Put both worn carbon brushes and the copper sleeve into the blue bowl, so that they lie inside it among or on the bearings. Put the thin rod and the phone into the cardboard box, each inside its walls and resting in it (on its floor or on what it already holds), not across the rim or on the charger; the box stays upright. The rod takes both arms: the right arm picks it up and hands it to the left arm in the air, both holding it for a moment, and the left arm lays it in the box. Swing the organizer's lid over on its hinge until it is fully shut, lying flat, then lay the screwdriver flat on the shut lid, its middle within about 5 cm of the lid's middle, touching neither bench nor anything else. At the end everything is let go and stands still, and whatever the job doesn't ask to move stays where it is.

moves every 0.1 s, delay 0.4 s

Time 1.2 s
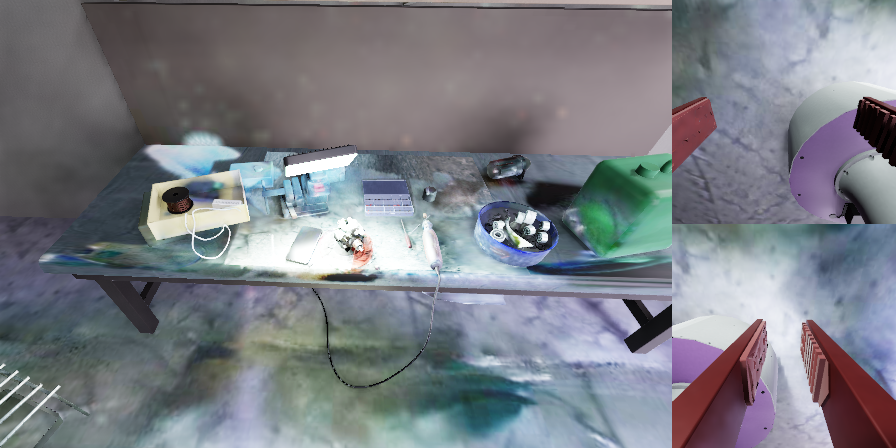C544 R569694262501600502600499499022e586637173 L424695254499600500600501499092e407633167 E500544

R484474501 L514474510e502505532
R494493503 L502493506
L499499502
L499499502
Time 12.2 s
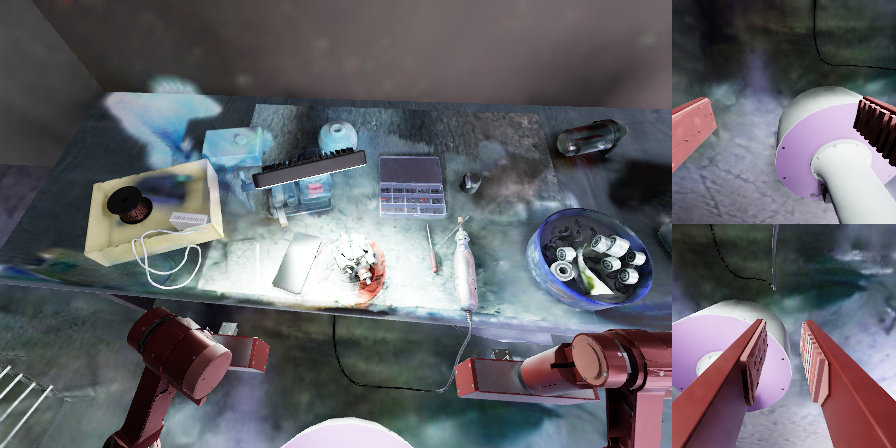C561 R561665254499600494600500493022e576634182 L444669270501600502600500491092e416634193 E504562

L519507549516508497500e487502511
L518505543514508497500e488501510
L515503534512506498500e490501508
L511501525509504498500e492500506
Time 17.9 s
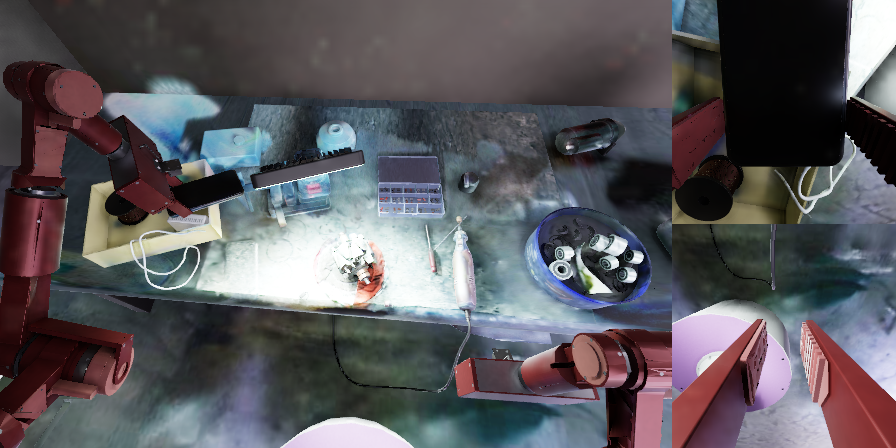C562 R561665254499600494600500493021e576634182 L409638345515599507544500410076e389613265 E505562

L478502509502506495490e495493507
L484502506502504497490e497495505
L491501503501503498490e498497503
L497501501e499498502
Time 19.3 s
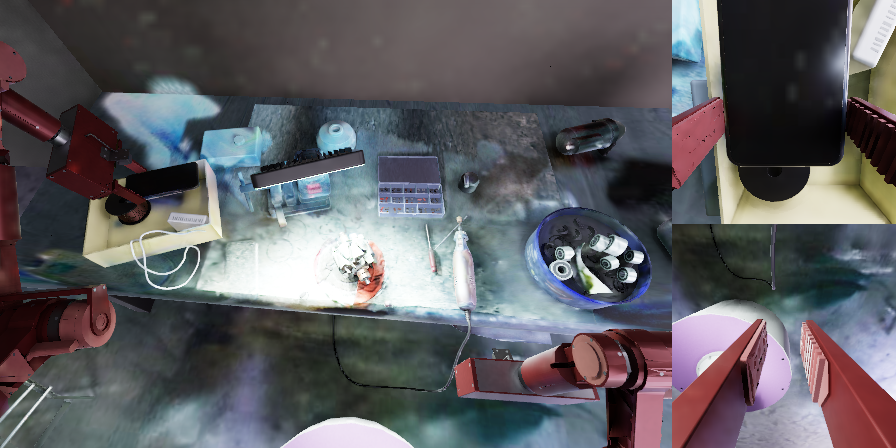C562 R561665254499600494600500493021e576634182 L384640355524597506526500403076e385607271 E505562

L502511500500500499490
L503513500
L503512500500500498490
L501513500500500497490
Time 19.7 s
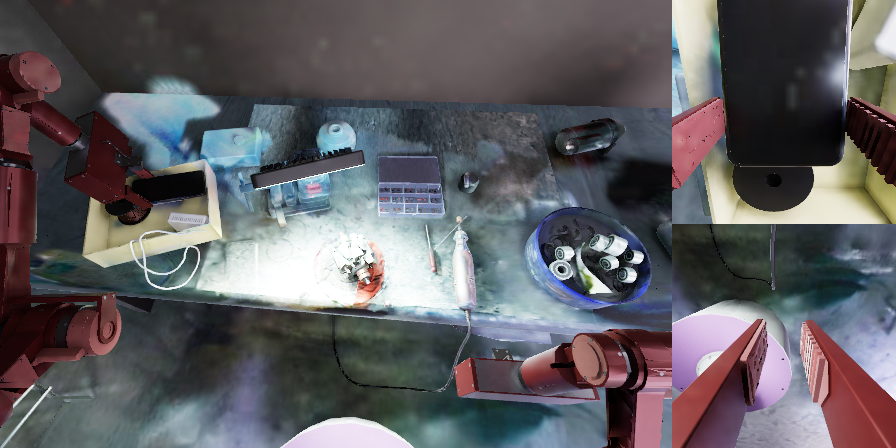C562 R561665254499600494600500493021e576634182 L385646355518598504526499403076e386608270 E505562

L500514500501500496490
L499514499501500496490
L499514499501500496490
L500514499501500496490
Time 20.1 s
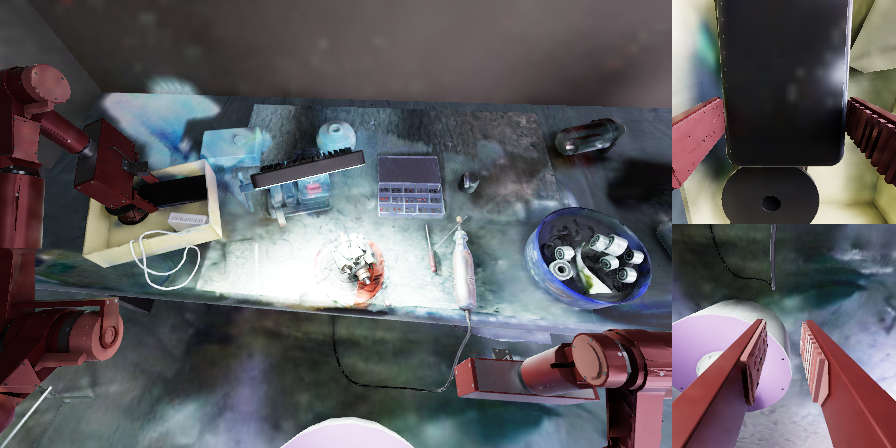C562 R561665254499600494600500493021e576634182 L386651355520598504526499404076e387610269 E505562

L499511499
L500509499500500498490
L500509500501500497490
L500506500501500498514
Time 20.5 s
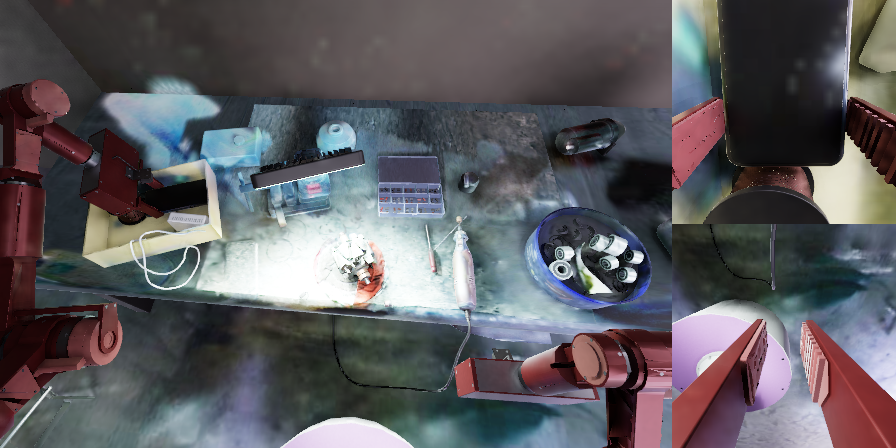C562 R561665254499600494600500493021e576634182 L386657355526596506526499403076e386612266 E505562

L500502499500500500513
hold
hold
hold
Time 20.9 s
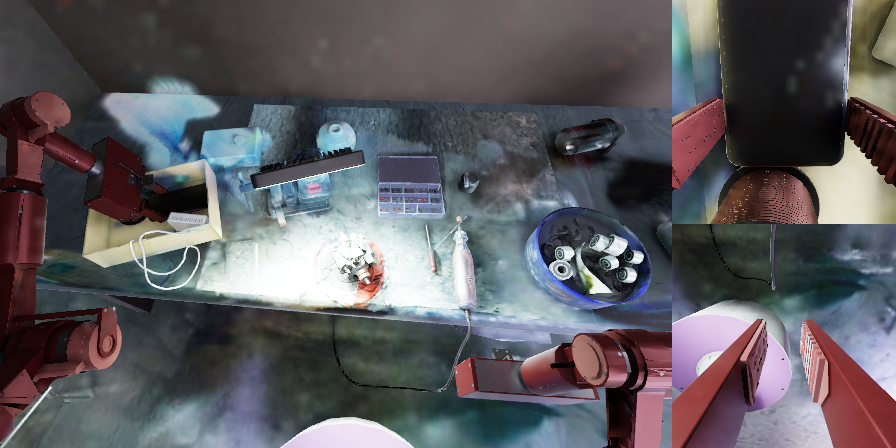C562 R561665254499600494600500493021e576634182 L386661355529595507526499403080e385613265 E505562

hold
L500476500
L500452500
L512456488504503506460
L524468473507506512460
L530475466508509510465
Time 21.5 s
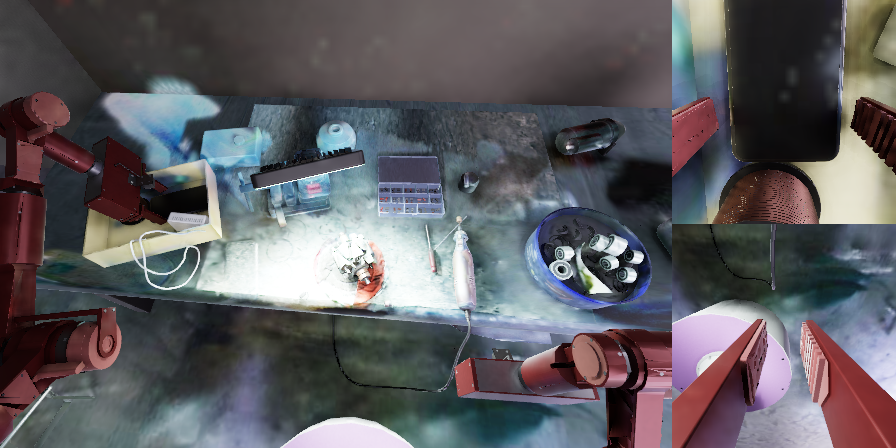C562 R561665254499600494600500493021e576634182 L386659354529595507526499403089e386613265 E505562

L529474466510511506478
L529474466510512501492
L530473466510512497500
L517485481505507497500e498507487
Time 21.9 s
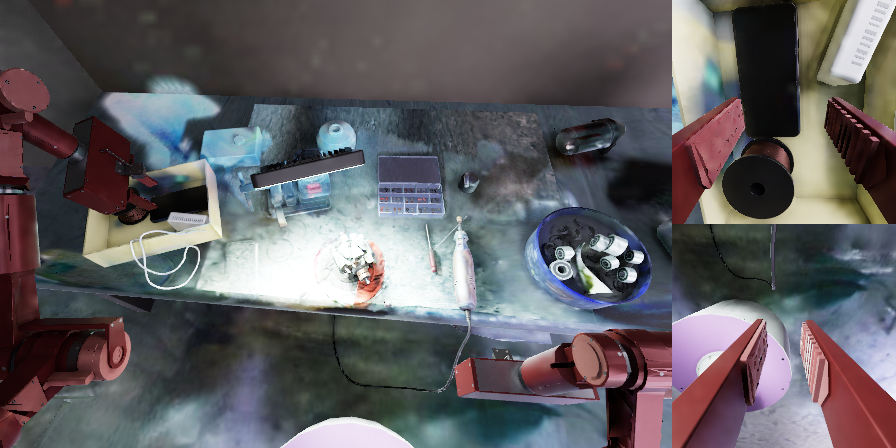C562 R561665254499600494600500493021e576634182 L392641348520597513519509402046e389615262 E505562

L504498496e493501496
hold
hold
hold
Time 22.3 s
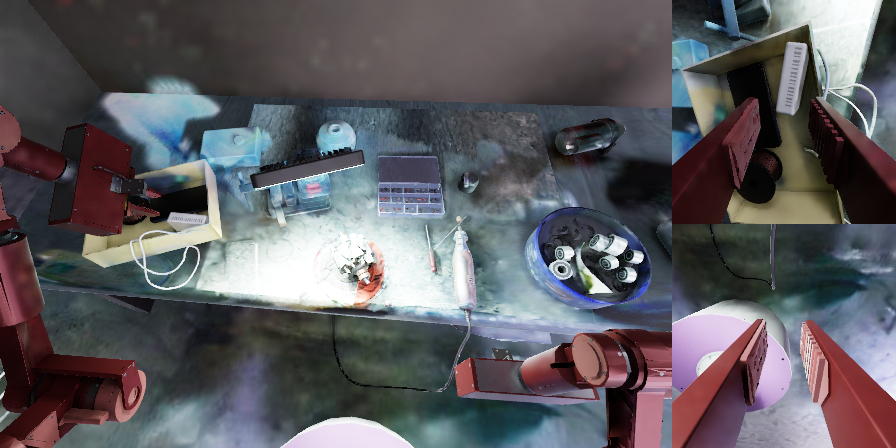C562 R561665254499600494600500493021e576634182 L404630335522595524503524403031e393622253 E505562

B505497505
B510495510
B514494513
B517493516
B518493518
B518492518
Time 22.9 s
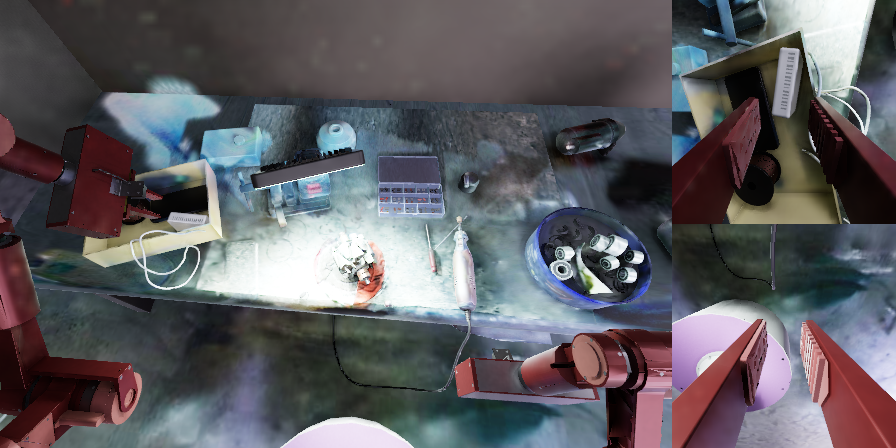C562 R561665254499600494600500494021e576634183 L404630334523595523502523403031e391622253 E505562

B518492519
B518492519
B518492519
B518492518
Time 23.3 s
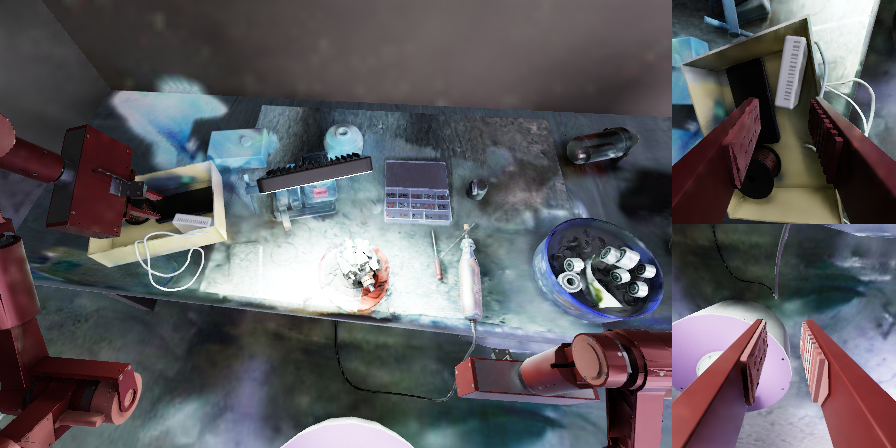C561 R559664254499600494600500494021e574633183 L402628333522595523503523403031e390621252 E505562

B518492518
B518492518
B517493519
B517493519
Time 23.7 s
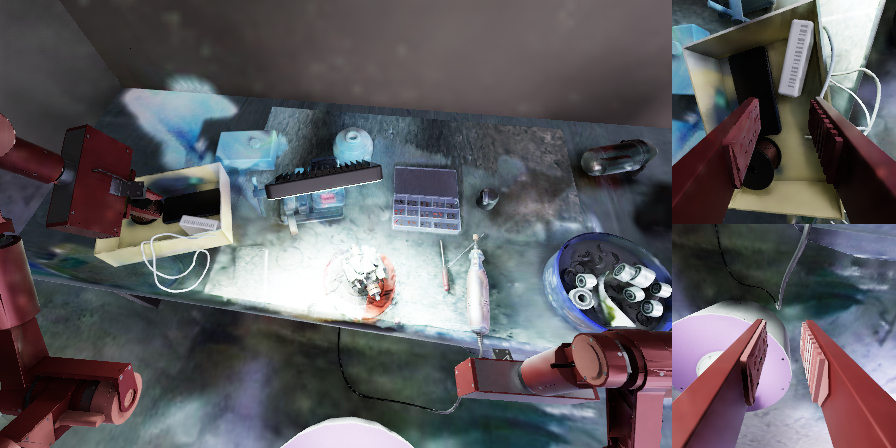C561 R562668255499600494600500493021e577637183 L405632335523595523502523403031e393625254 E505562

B517493519
B518492518
B518492518
B518492518
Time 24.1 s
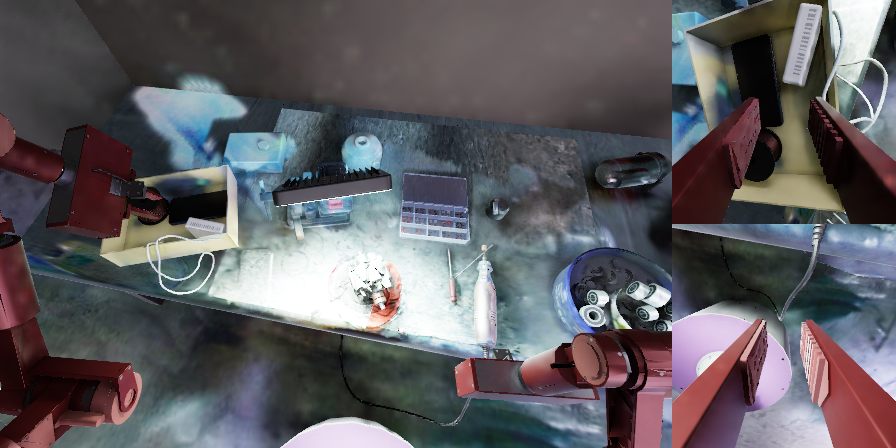C561 R558667254499600494600500493021e572636182 L401631335523595523502523403031e388624254 E505562

B518492518
B518492519
B518492519
B518492519
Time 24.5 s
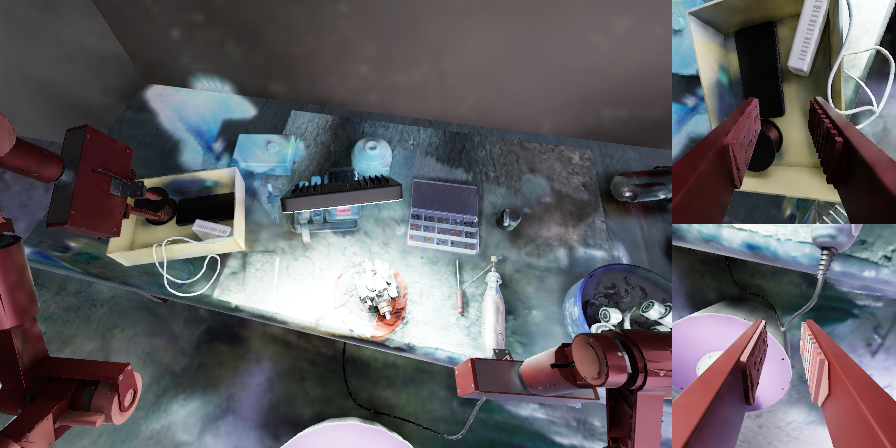C561 R563666256499600494600500493021e578635184 L406630336523595523502523403031e394623255 E505562

B518492519
B517492518
B517492518
B517493518
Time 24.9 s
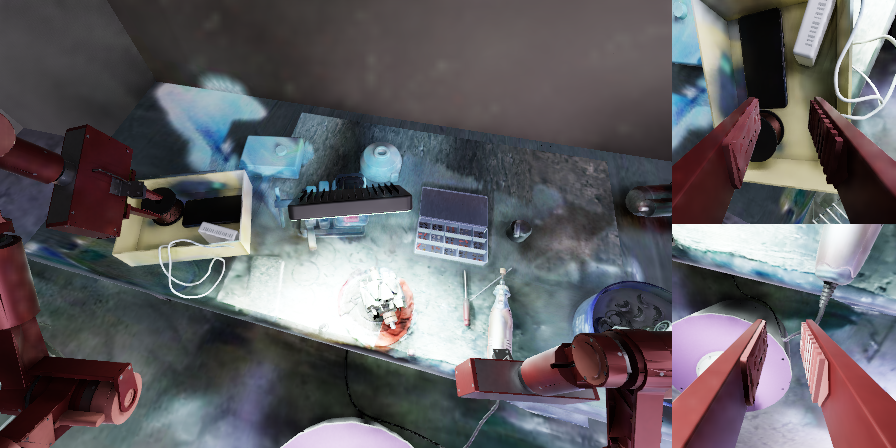C561 R561669256499600494600500494021e576638184 L404633335523595523503523403031e392626254 E505562

B518493518
B518493519
B518492519
B518492519
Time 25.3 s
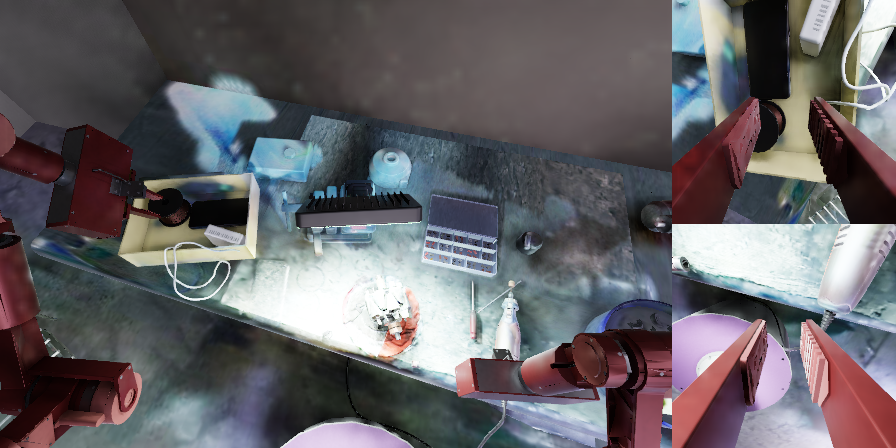C561 R558671253499600494600500493021e573640181 L402635334523595523502523403031e389628253 E505562

B518492519
B518492519
B517492518
B517492518
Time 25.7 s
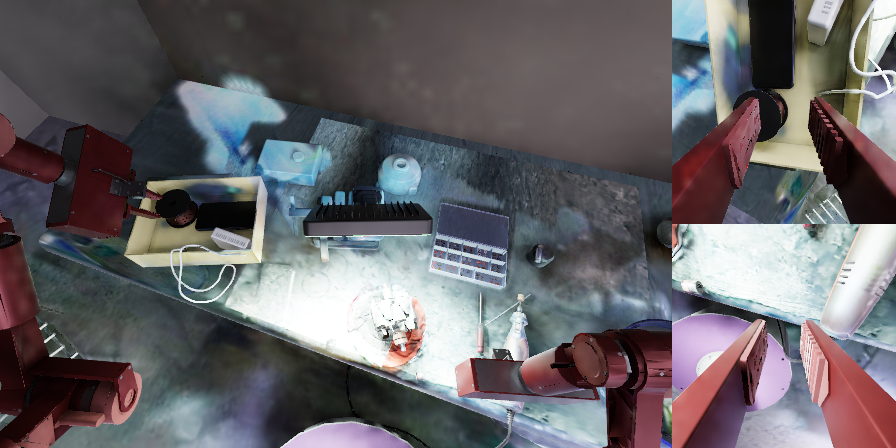C561 R560668253499600494600500494021e575637181 L403632331522595523503523403031e390625250 E505562

B517492518
B517492518
B518492519
B518492519
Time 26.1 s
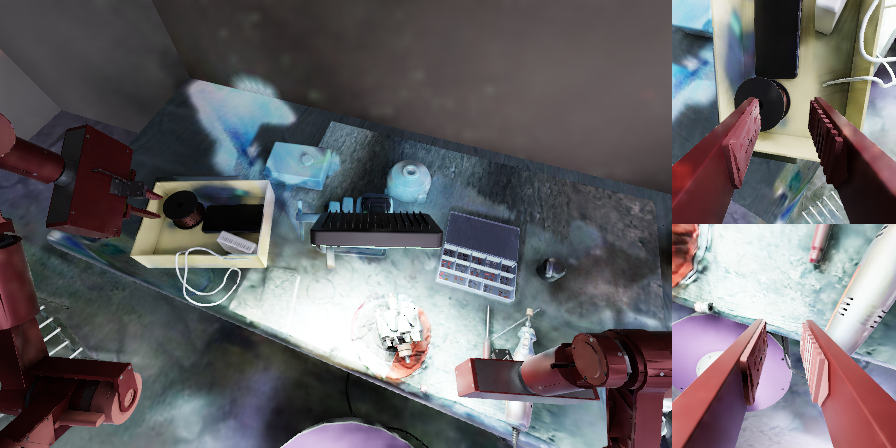C561 R561666255499600494600500494021e576635183 L404631334523595523503523403031e391623253 E505562

B518492519
B518492518
B513494513
B508496508
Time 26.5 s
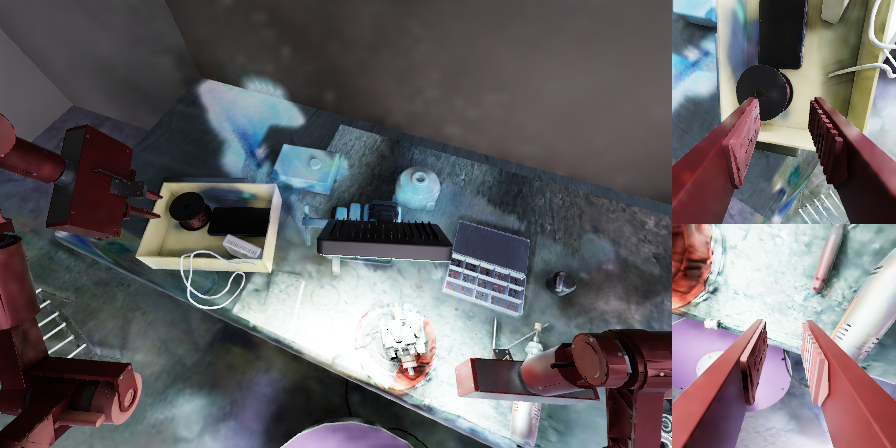C561 R556667256499600494600500493021e570636184 L399631336523595523502523403031e386624255 E505562

hold
hold
hold
hold
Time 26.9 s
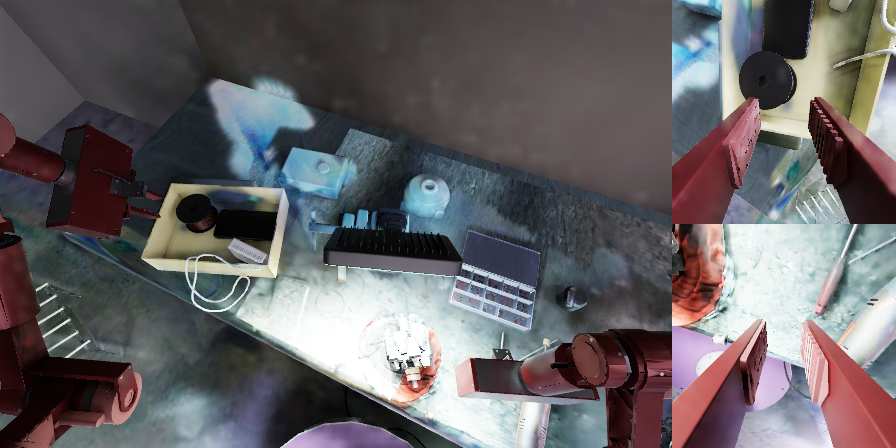C561 R562666252499600494600500494021e577635180 L405630331522595523503523403031e392623250 E505562

hold
E377549
E377549
E424516
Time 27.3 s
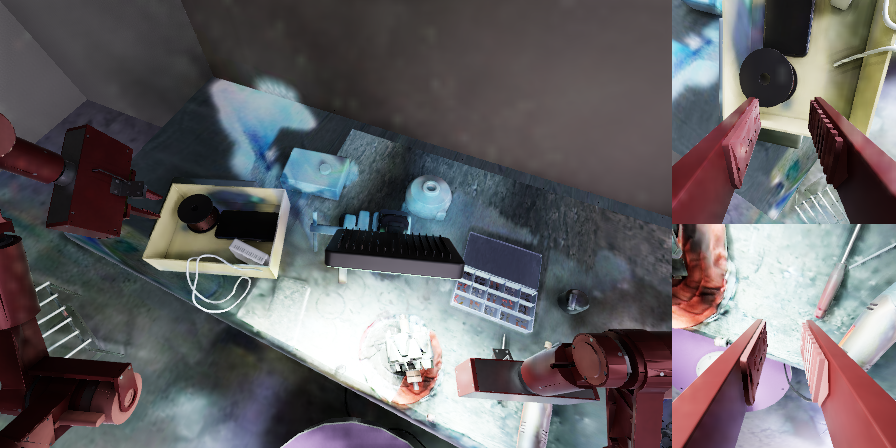C561 R558667254499600494600500493021e573636182 L402631335523595523502523403031e389624254 E502563

E481501
hold
hold
R501501501501502500500e501500499
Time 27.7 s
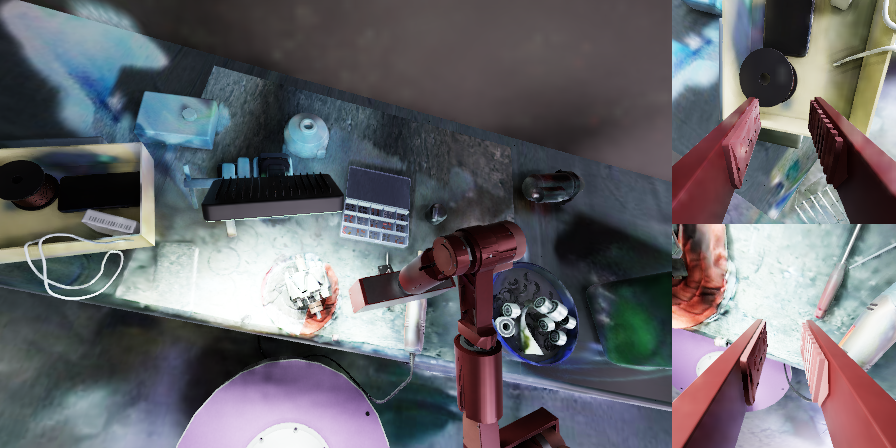C567 R558662270501600494598500521021e591631205 L385626304515595529529523407031e395619223 E483571

R504504505501508499500e502500500
R508506510501515499500e503500502
R511508514501521499500e505501502
R514511517502526499500e506501502
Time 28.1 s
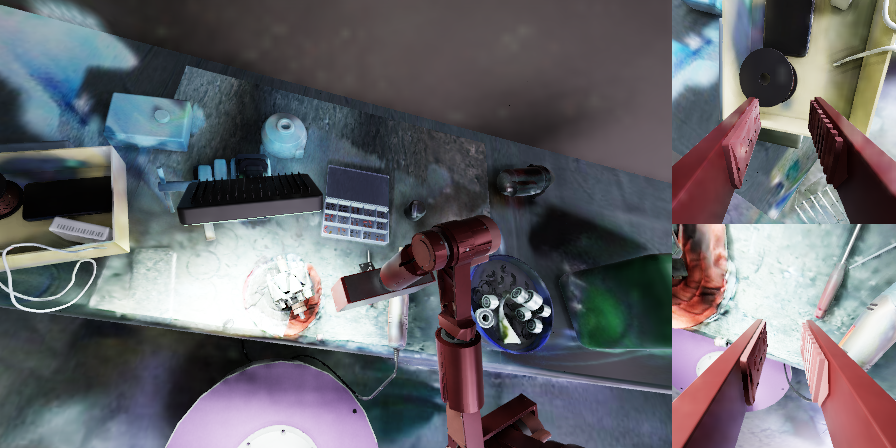C565 R555662272501600494597500525021e593631209 L382626298514595529533523409031e395619217 E480571

R516512518502529499500e507501501
R518512519502531499500e507501503
R519512520502531500500e508501502
R519511519502529500500e508500502
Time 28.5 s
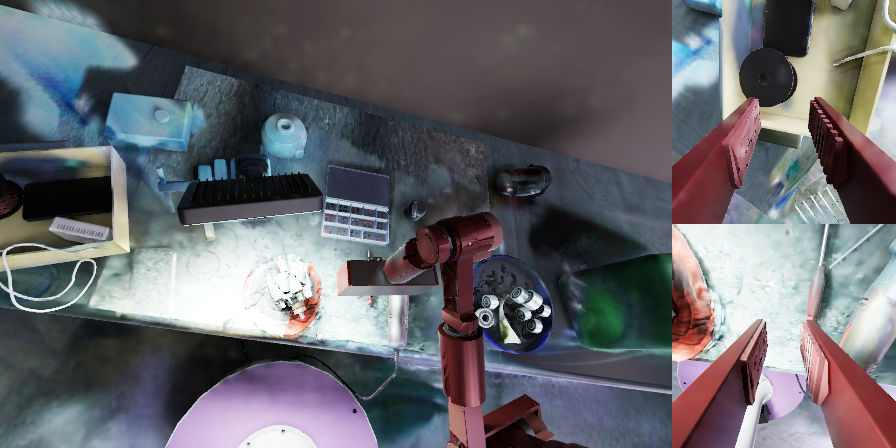C565 R559665277502600495600498498021e594631210 L382626298514595529533523409031e395619217 E480571

R518510516502527500500e507500502
R516508513502523500500e506500501
R512506510501516500500e504500501
R507503506501509500500e502500502
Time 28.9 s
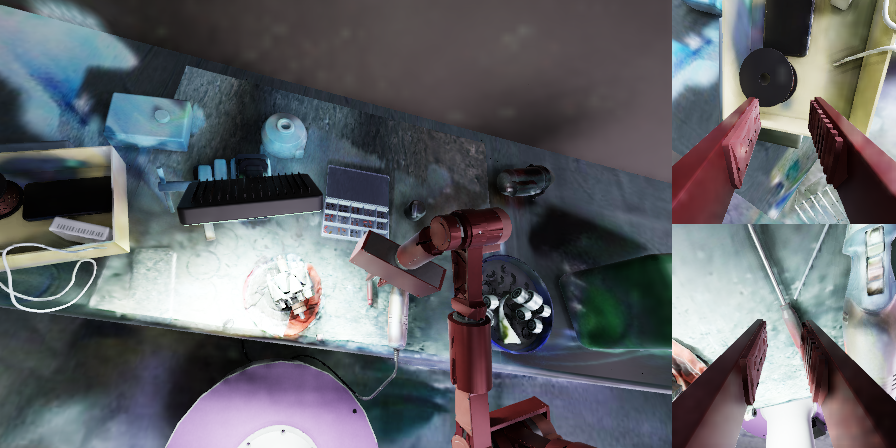C565 R567670286501600498588499452021e597632211 L382626298514595529533523409031e395619217 E480571

R503501503500504500500e501500500
hold
hold
hold
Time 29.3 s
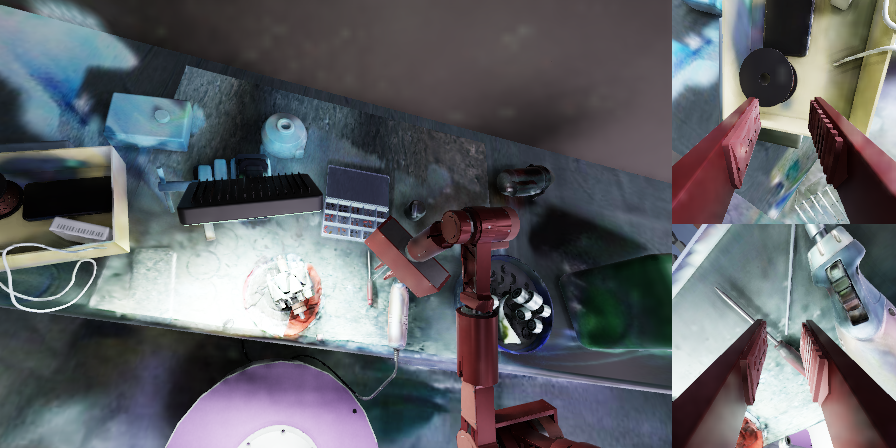C565 R573673291501600501570500428021e599632212 L382626298514595529533523409031e395619217 E480571

hold
R500501499500500500493
R500502500500500500493
R500502500
R500502500
R500503500
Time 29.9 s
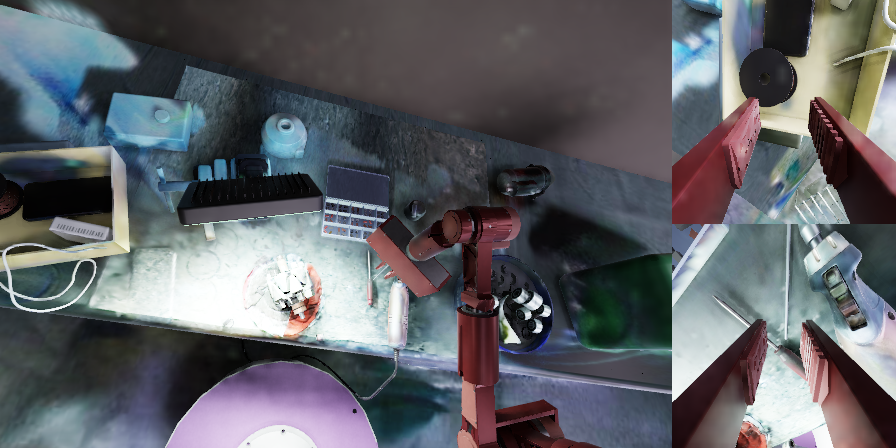C565 R573674291501600500568500427019e599632212 L382626298514595529533523409031e395619217 E480571

R500503500
R500502500
R501502500
R501502500
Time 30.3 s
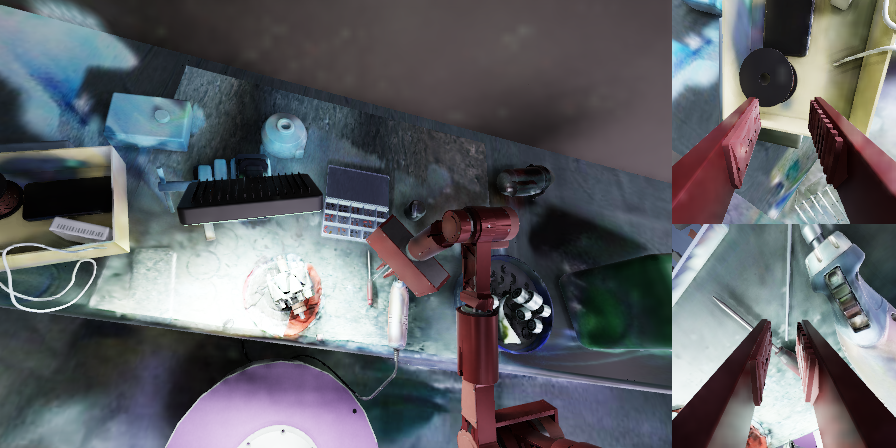C565 R573674292501600500568500427016e599632212 L382626298514595529533523409031e395619217 E480571

R500503500
R500503500
R500502500
R500502500
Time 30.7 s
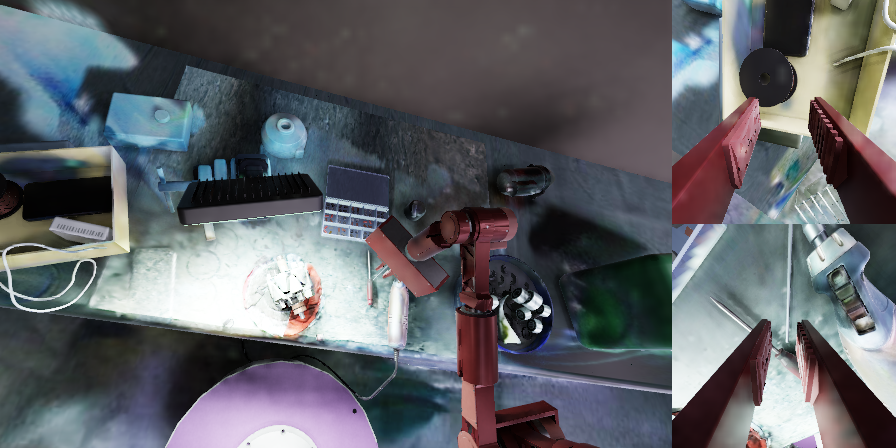C565 R573675292501600500568500427016e599632211 L382626298514595529533523409031e395619217 E480571

R500502500e507500500
R500502500e507500500
R501502500
R500503500
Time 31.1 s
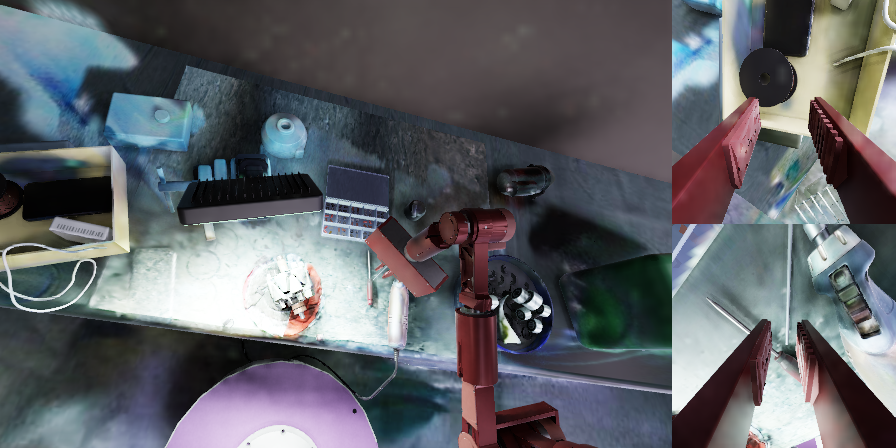C565 R574676292501600500568500427016e600632211 L382626298514595529533523409031e395619217 E480571

R500503500
R501502500
R500502500
R500502500
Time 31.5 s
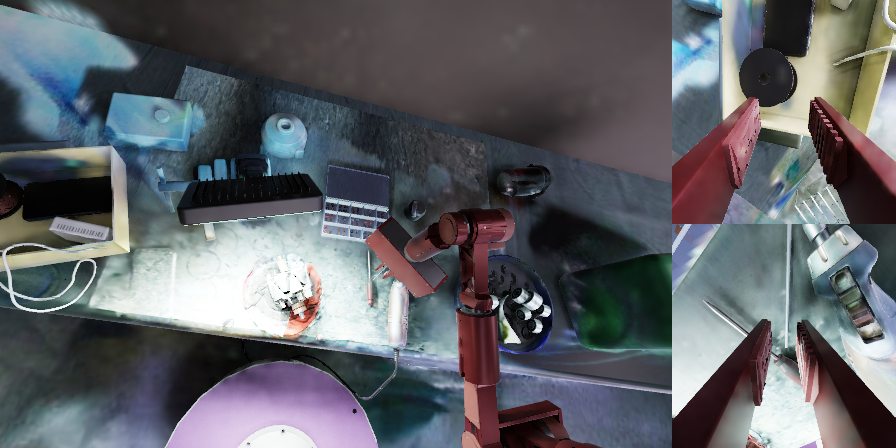C565 R574677292501600500568500426016e601632211 L382626298514595529533523409031e395619217 E480571

R501502500
R500502500501501500500
R500503500
R500503500
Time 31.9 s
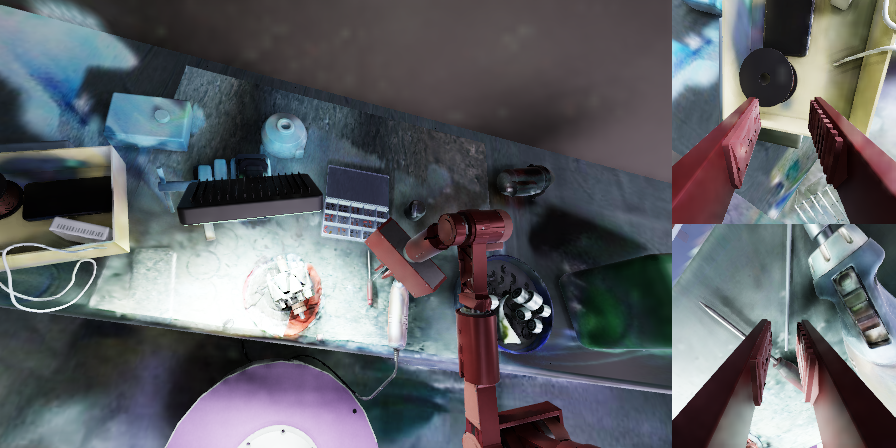C565 R574678292501600500568500426016e602632211 L382626298514595529533523409031e395619217 E480571

R500502500
R500502500
R501502500e505500502
R500502500e505500502
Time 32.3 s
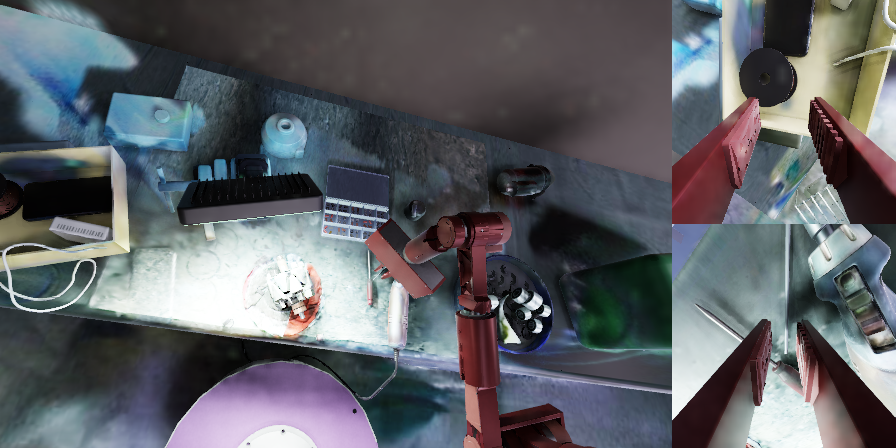C565 R574679292501600501567501426016e602631210 L382626298514595529533523409031e395619217 E480571

R501503500
R500503500
hold
R500501500
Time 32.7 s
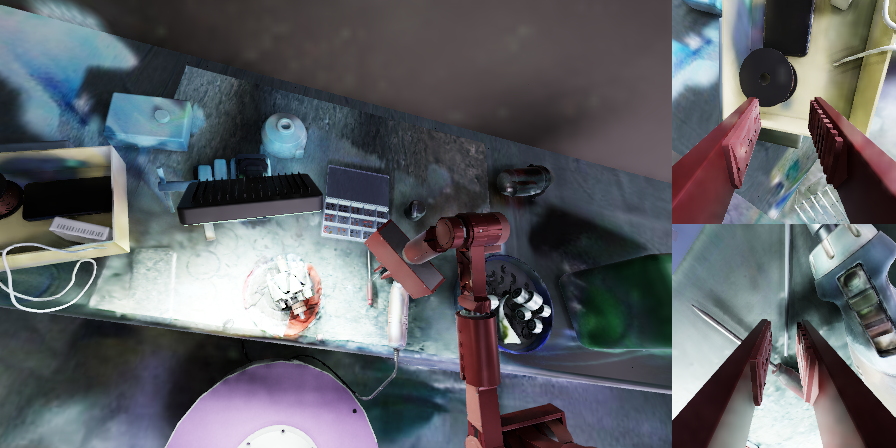C565 R574680292501600501567500426016e603631210 L382626298514595529533523409031e395619217 E480571

R500502500
R500502500
R500502500
R500502500
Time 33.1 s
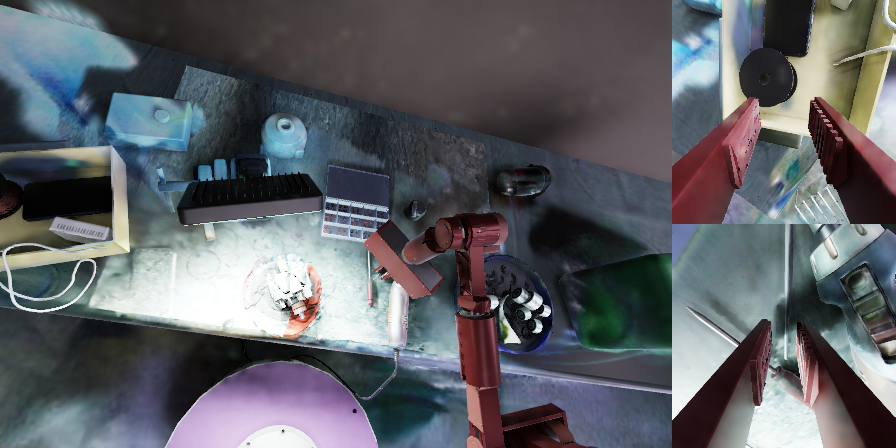C565 R574681292501600501567500426016e603631209 L382626298514595529533523409031e395619217 E480571

R500502500
R500502500
R500502500
R500502500
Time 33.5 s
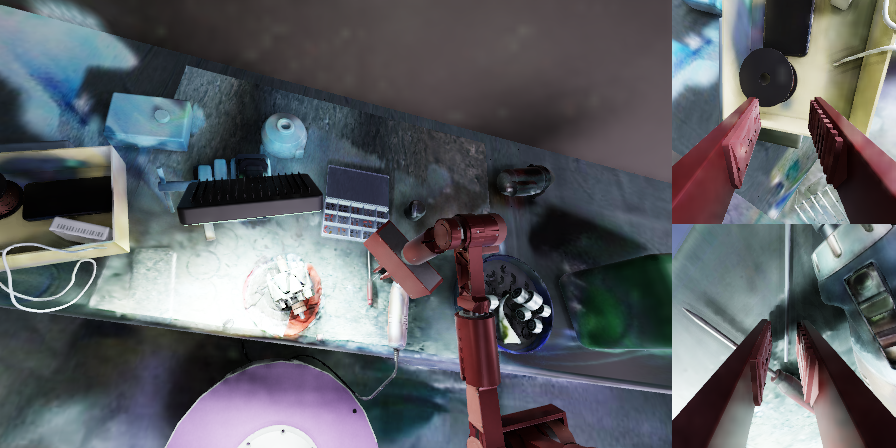C565 R574682292501600501567500426016e603631209 L382626298514595529533523409031e395619217 E480571

R500502500
R500503500
R500502500
hold
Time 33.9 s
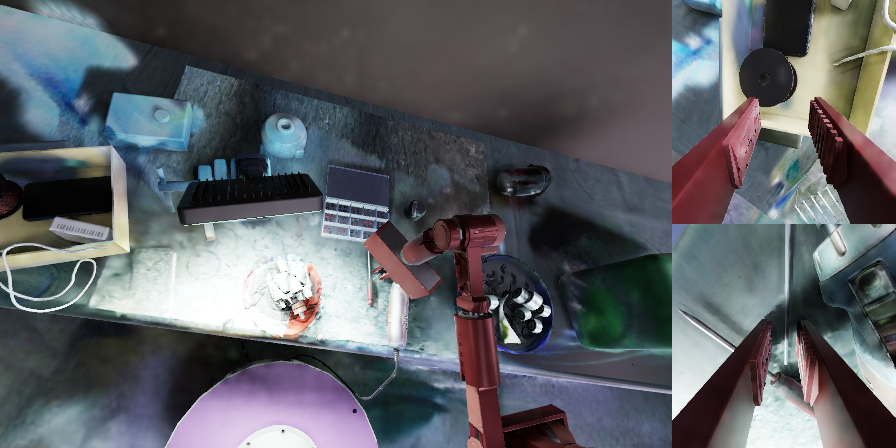C565 R574683292501600501567500426016e603631209 L382626298514595529533523409031e395619217 E480571

hold
R500499500
R500498500
hold
hold
R501500500
R500500500500500500485
R500499500500500500485
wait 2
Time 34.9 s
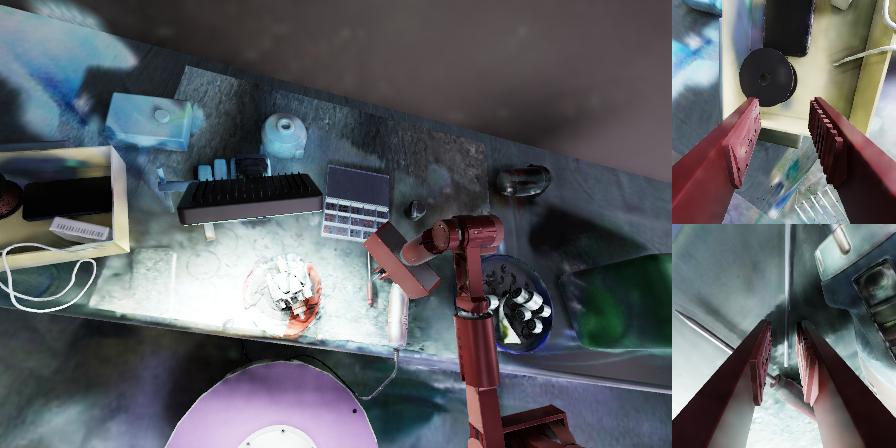C565 R574683292501600501567501426016e603631209 L382626298514595529533523409031e395619217 E480572

hold
R500499505
R500497512
R499496514
R499495514
R500495513
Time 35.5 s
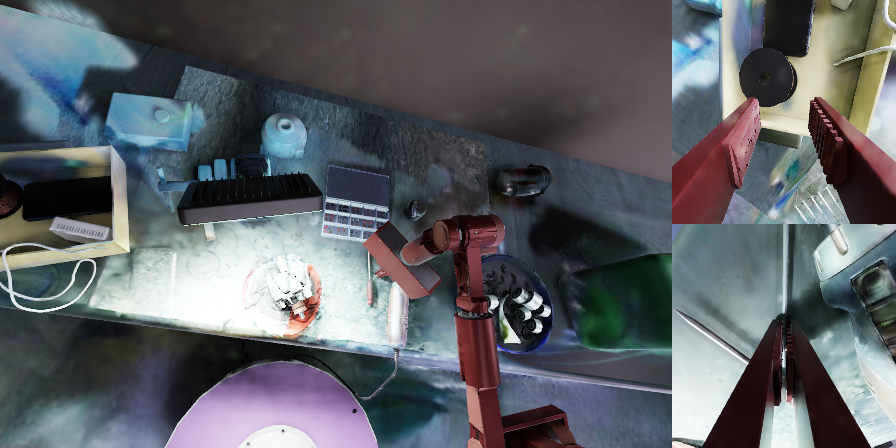C565 R574683292501600501567500426001e603631209 L382626298514595529533523409031e395619217 E480572

R500497510
R500480505
R500461501
R485463489501492501499
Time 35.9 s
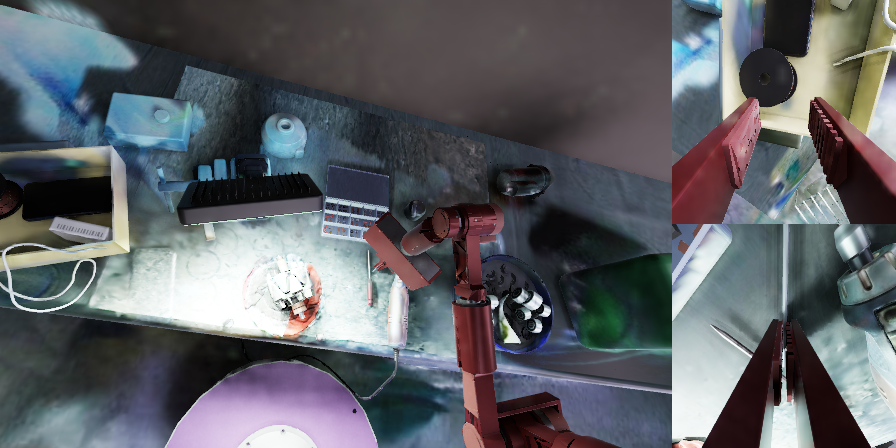C565 R574681297500600501567500426001e602632215 L382626298514595529533523409031e395619217 E480572

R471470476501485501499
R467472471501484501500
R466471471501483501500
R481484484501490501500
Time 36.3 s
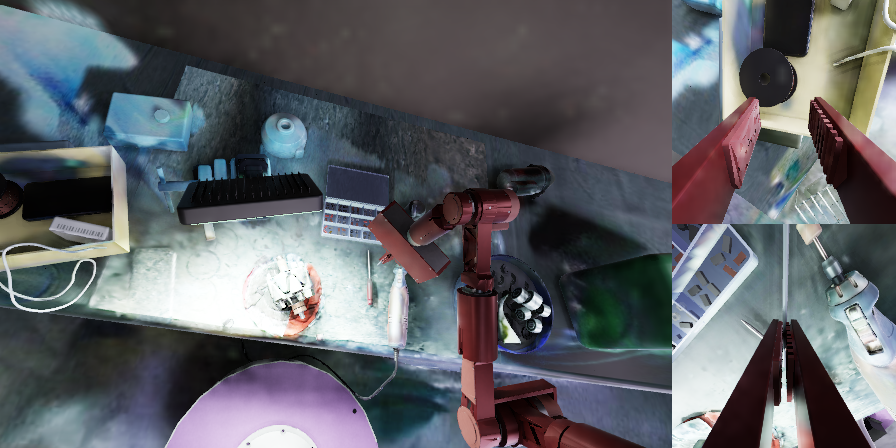C565 R573671298500600501569501427001e601633220 L381626298514595529533523409031e395619217 E480572

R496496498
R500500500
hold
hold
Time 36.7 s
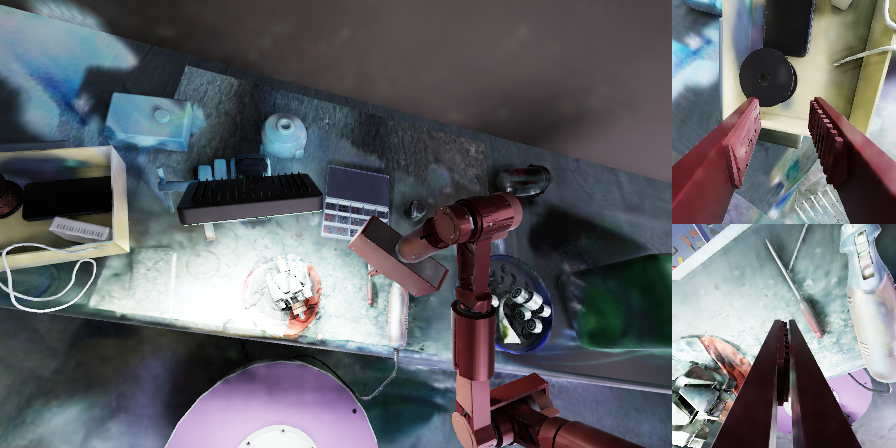C565 R560659287498600502583502445000e598633219 L381626298514595529533523409031e395619217 E480572

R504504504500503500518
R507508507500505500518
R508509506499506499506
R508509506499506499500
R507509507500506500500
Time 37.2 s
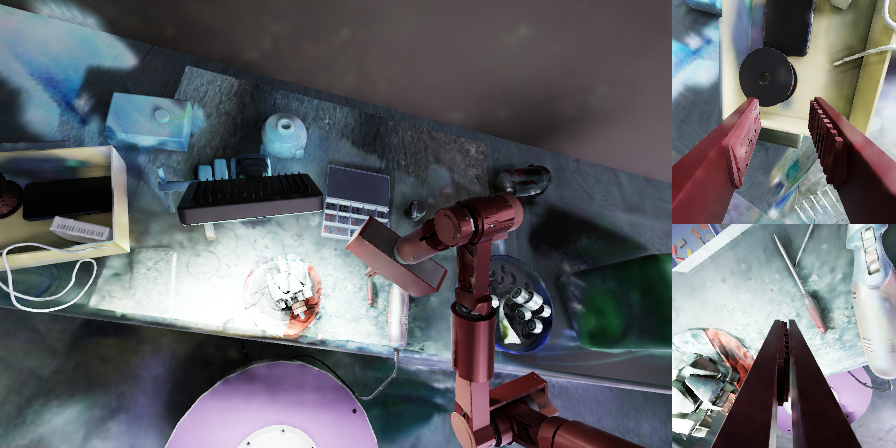C565 R560659287498600503584503445006e598633219 L381626298514595529533523409031e395619217 E480572

R507509507500506500500
R505506504500503500500
R505506504500503500500
R507508506500505500500
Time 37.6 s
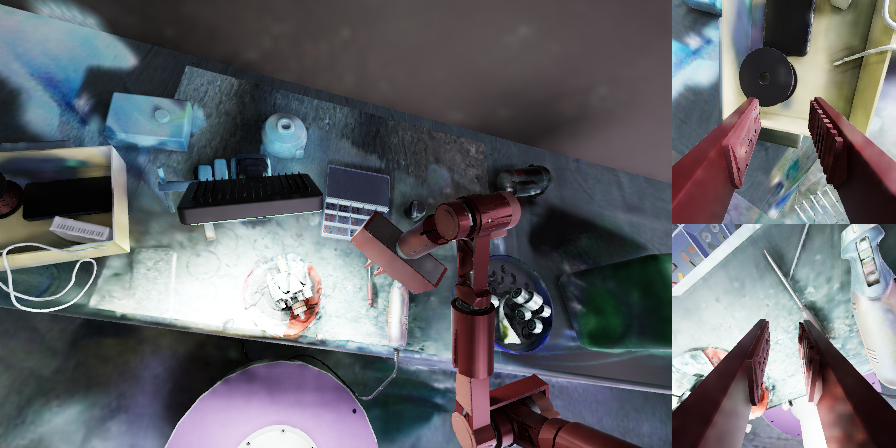C565 R563662290499600502579502438018e598633219 L381626298514595529533523409031e395619217 E480572

R508509506499506500500
R508509506499506499500
R507508506500505499500
R506508506500505500500
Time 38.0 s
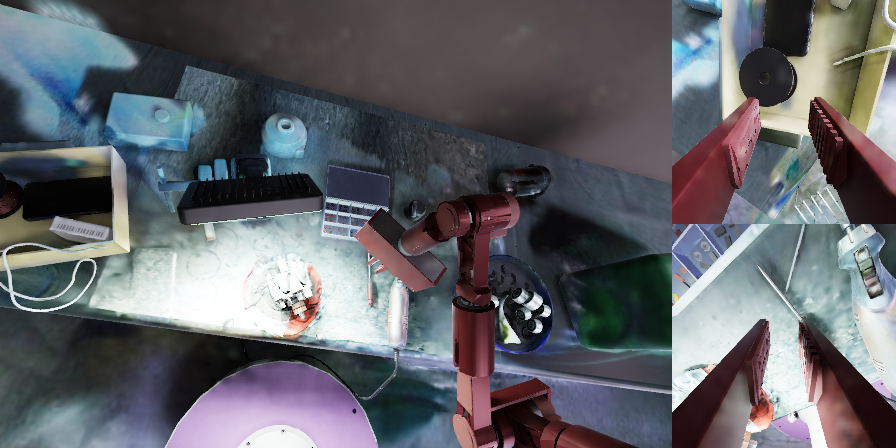C565 R565666292499600502574503433018e599633218 L381626298514595529533523409031e395619217 E480572

R505507505500505500500
R505506504500504500500
R505505504500503500500
R504505503499503500500
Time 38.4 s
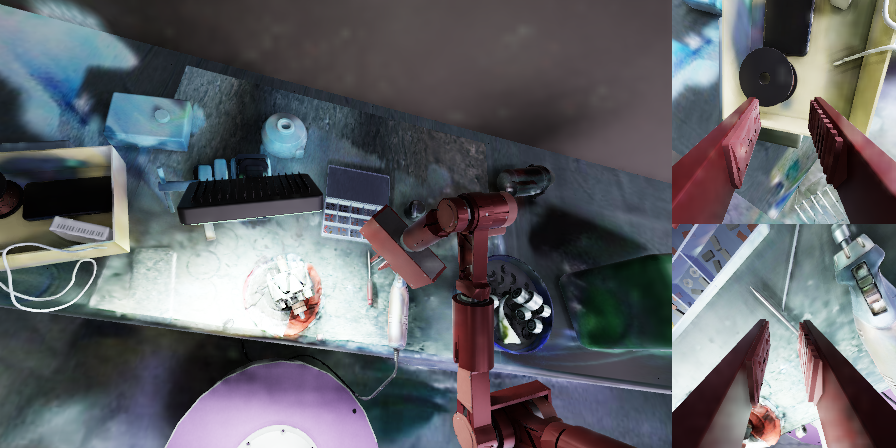C565 R569669295500600502568502427018e599632218 L381626298514595529533523409031e395619217 E480572

R503505503499503500500
R503504503
R503503503500502500500
R503503502500503500500
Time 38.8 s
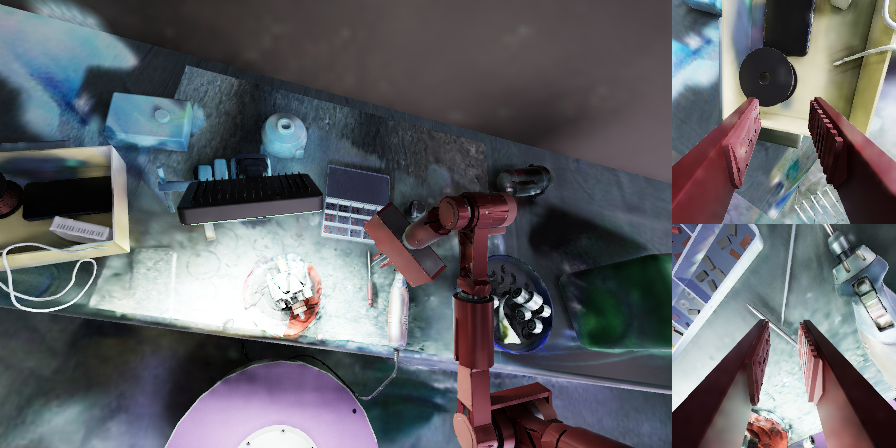C565 R571672297500600502564501423018e599632218 L381626298514595529533523409031e395619217 E480572

R503503502
R502503502500501500500
R502502502500502500500
R502502501
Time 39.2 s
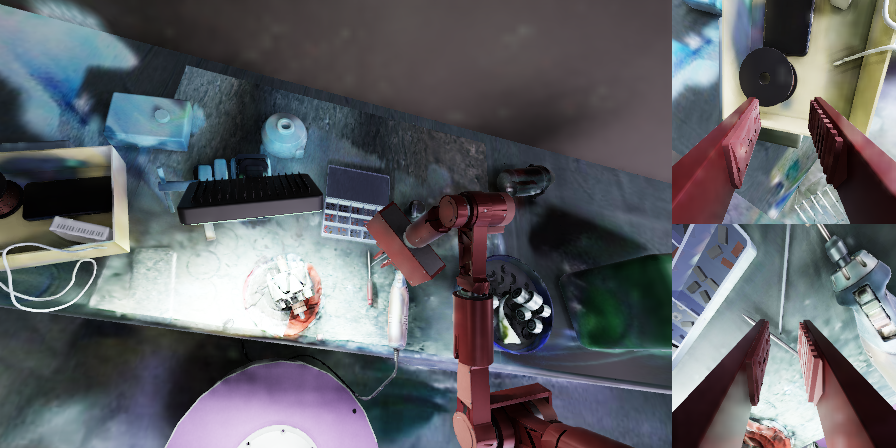C565 R572674298500600501561501421018e599632218 L381626298514595529533523409031e395619217 E480572

R502502501
R501502501500501500500
R501502501
R501502501500501500500
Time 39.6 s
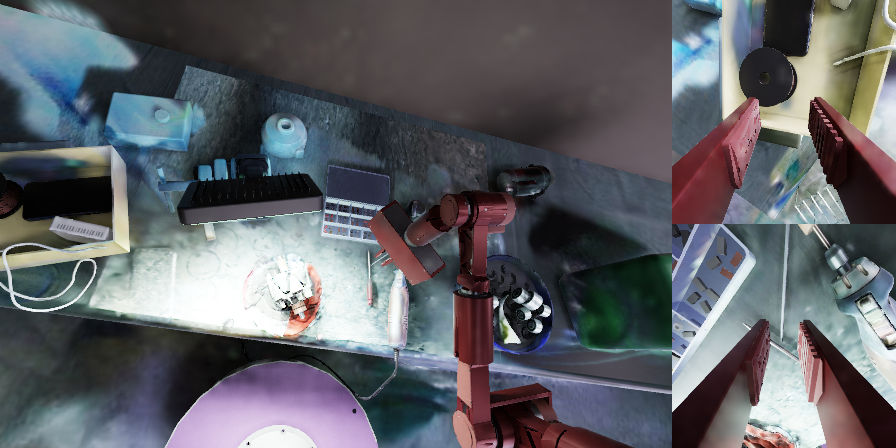C565 R573675299500600501559501419018e599632218 L381626298514595529533523409031e395619217 E480572

R501502501
R502501502500502500500
R502501501
R501502501
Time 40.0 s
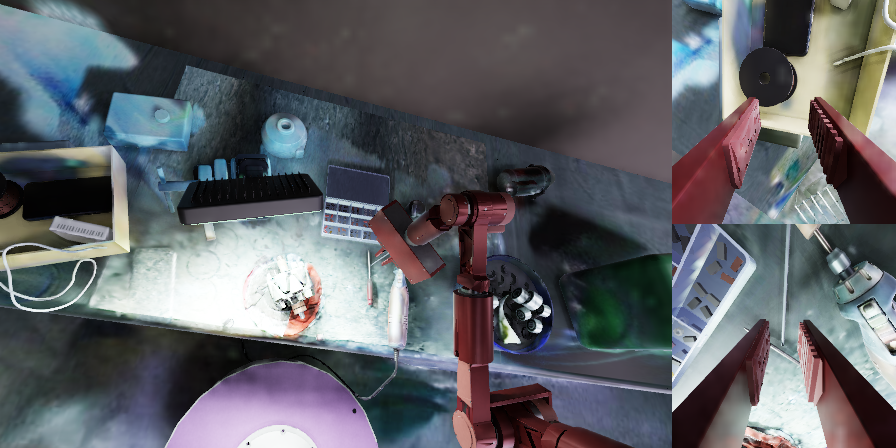C565 R574675300500600501558501419018e599632218 L381626298514595529533523409031e395619217 E480572

R501502501
R501502501500501500500
R501502501
R501501501500501500500
